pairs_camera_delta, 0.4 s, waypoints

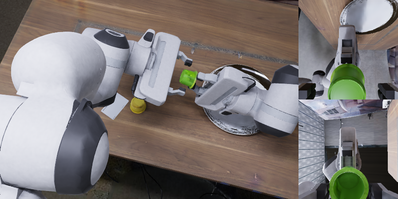R 128 -49 892, -94 -32 -15, -26 34 91, 49. L 95 -62 885, 94 32 12, 25 -89 39, 77. Camera 1042, 0 -40 -92

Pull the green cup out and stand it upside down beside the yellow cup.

R: position x=+0 y=+1 z=+0 rotation rx=+0.7 ry=+0.4 rz=-0.4 grip=-1 | L: position x=+6 y=+3 z=+4 rotation rx=+0.3 ry=-1.5 rz=-0.4 grip=+1
